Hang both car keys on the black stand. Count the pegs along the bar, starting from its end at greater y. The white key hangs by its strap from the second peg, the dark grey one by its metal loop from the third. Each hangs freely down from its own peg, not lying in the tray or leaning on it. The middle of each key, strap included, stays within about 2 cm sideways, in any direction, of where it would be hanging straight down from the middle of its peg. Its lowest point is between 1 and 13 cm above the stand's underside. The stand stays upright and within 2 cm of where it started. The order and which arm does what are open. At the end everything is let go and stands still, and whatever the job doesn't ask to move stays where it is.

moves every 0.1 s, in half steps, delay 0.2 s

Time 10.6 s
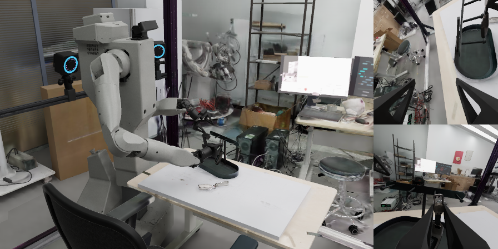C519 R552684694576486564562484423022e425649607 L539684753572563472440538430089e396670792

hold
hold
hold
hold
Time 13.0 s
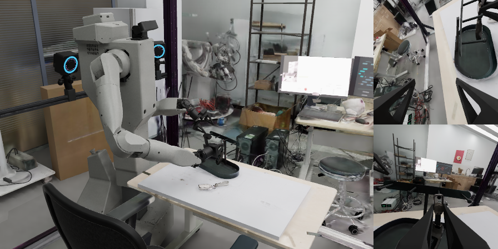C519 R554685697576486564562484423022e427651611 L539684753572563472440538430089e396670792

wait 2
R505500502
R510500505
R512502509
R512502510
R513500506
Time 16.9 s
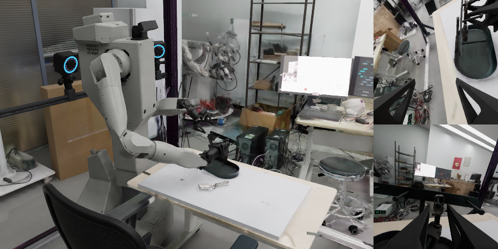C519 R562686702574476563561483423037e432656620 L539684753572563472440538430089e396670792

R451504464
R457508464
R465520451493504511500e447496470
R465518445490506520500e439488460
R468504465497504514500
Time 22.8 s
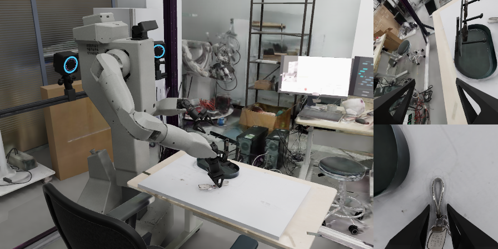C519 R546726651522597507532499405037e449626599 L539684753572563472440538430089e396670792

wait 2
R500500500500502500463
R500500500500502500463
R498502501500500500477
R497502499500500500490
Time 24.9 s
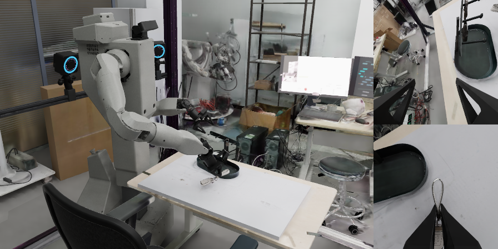C519 R548712656550583523539501408010e437624591 L539684753572563472440538430089e396670792

R471472555515490471490
R477464561514490469490
R477462566516490469490e463524505
R477462566517490470490e467528508
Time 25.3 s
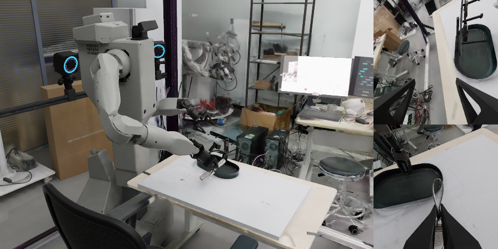C519 R544705668565567536546502411010e428627589 L539684753572563472440538430089e396670792

R471470568517490470490
R477488542509494484490
R480486544509494484490
R482472555513492476490
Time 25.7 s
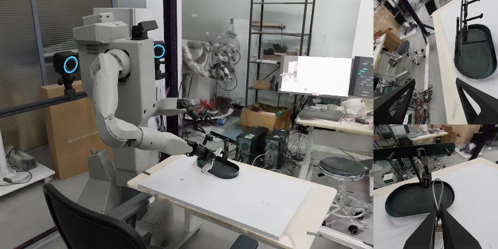C519 R541697680575547547552501415010e423631590 L539684753572563472440538430089e396670792

R488474545510494480490
R484478550510492481490
R485472554512492474490
R489480540510494481490
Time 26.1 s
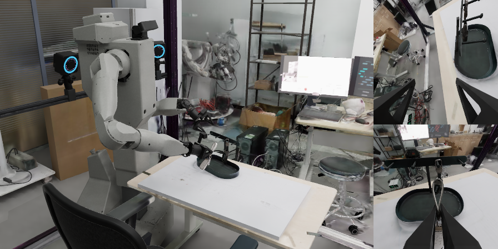C519 R538693688578534553556500417010e421633592 L539684753572563472440538430089e396670792

R486486539510494481490e490526519
R488478538514492474490e491530522
R493486541513492476490
R499500539507494485490
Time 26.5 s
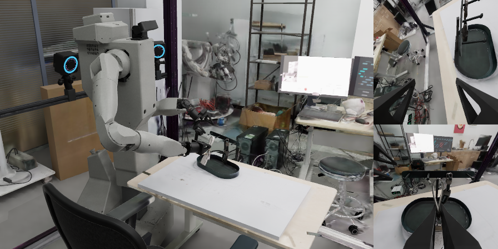C519 R536687696580516558559496420010e420637595 L539684753572563472440538430089e396670792

R505500532507496489490
R504500522504496492490
R505504515
R508506510
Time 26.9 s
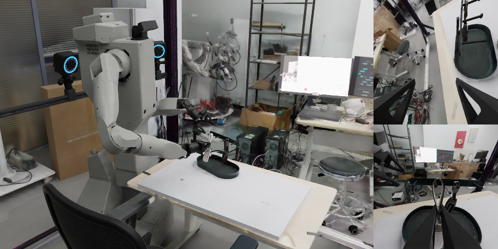C519 R536686702579504561562494421010e421642598 L539684753572563472440538430089e396670792

R510508509
R511506513
R511504513
R505502509
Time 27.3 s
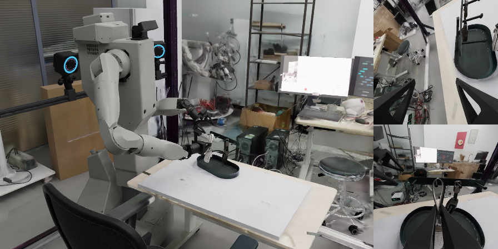C519 R538688703579503562562493422010e423643600 L539684753572563472440538430089e396670792

R501500504
hold
hold
R504504505
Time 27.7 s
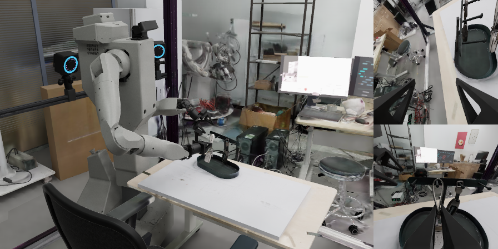C519 R539688705578503562562494422010e424644602 L539684753572563472440538430089e396670792

R509506507
R510506509
R509502512
R510502511
R512502510
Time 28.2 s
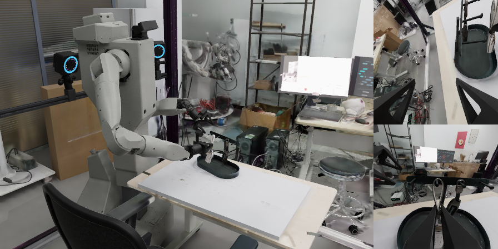C519 R540690706578503562562493422010e425645603 L539684753572563472440538430089e396670792

R512502510
R506500506
R504498505
hold
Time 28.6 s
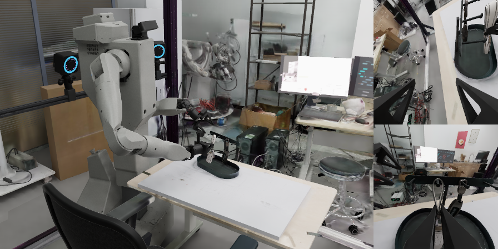C519 R541691707578503562562493422010e426646604 L539684753572563472440538430089e396670792

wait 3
R508500504
R511502507
R514504510
R512504510
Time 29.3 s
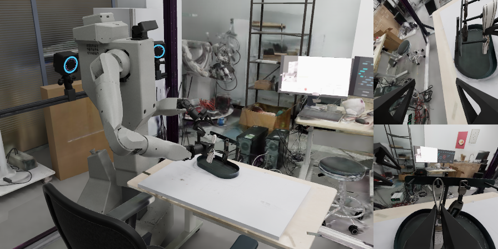C519 R542691708578503562562493422010e427646605 L539684753572563472440538430089e396670792

R512502510
R512502509
R513502508
R513502508
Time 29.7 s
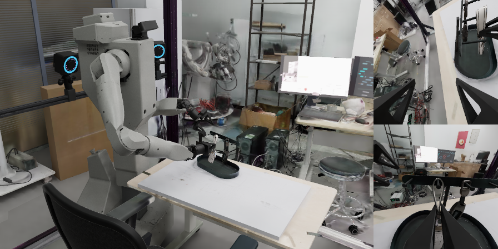C519 R544692710578503562562493422010e429647607 L539684753572563472440538430089e396670792

R510500505
R505498502
hold
hold
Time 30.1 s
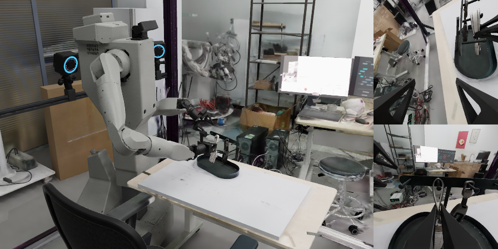C519 R546692711578503563563493422010e431648608 L539684753572563472440538430089e396670792

hold
R507502502503500497491
R510506505506500494491
R511510507509500490491
R508512510510500488491
R503514508507500491491
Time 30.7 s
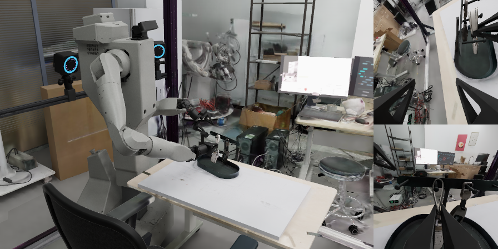C519 R548692711578499563563493422010e432649610 L539684753572563472440538430089e396670792

R503516508507498491491
R506512506510498488491
R506512504507500491491
R502510506504502499527
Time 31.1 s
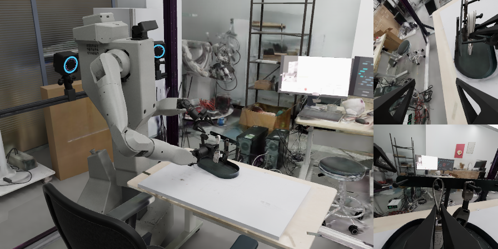C519 R550693712576488564563493423010e433652614 L539684753572563472440538430089e396670792

R498508501503500501527e489512510
R499504498500500500522e489510506
R496508499
R491510503
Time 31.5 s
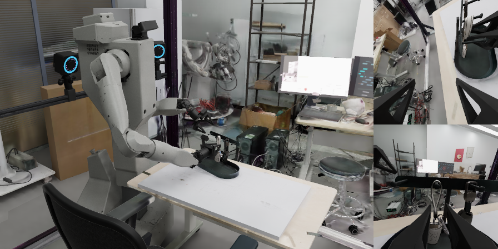C519 R551693713576484563563493423033e434654618 L539684753572563472440538430089e396670792

R494506502
hold
hold
hold
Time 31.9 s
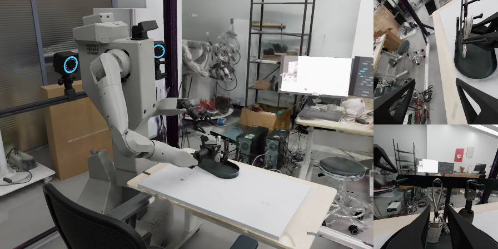C519 R550694713576484563563493423035e433654618 L539684753572563472440538430089e396670792

hold
hold
hold
hold
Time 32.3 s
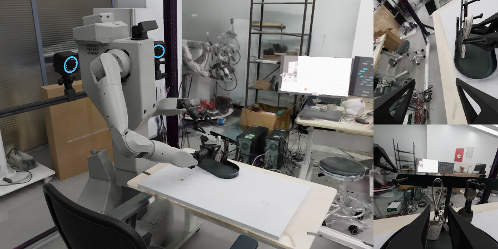C519 R550694713576484563563493423035e433655618 L539684753572563472440538430089e396670792

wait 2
R486496490
R473494478
R457494464
R453498457e444496469
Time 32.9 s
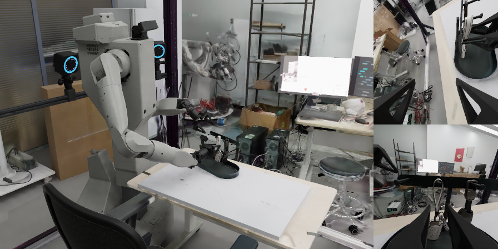C519 R549694713575484564564493423035e431654617 L539684753572563472440538430089e396670792

R459498462e446498475
R463500473
R465504485
R476496487
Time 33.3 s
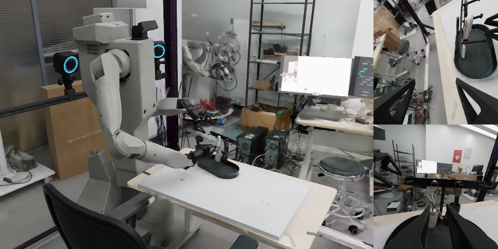C519 R542692705577484562562493422035e423653611 L539684753572563472440538430089e396670792

R481496488
R485498488e476504498
R485500488e474506499
R482504492
